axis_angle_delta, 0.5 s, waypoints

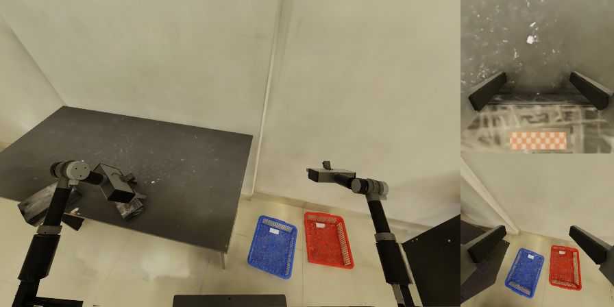R 707 -414 710, 73 1 -69, -1 -100 -3, 82. L 584 375 748, 32 -35 -88, -74 -67 0, 82. Base. Camera 145 1 1462, 67 0 -75, -1 -100 0

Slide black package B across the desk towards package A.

right position: 0.0 0.0 0.0; rotation: -0.90 -0.34 -0.29 0.1
left position: -2.0 2.0 0.0; rotation: -0.03 -0.01 -1.00 2.0; gripper: 8.2
base: 0.0 0.0 0.0
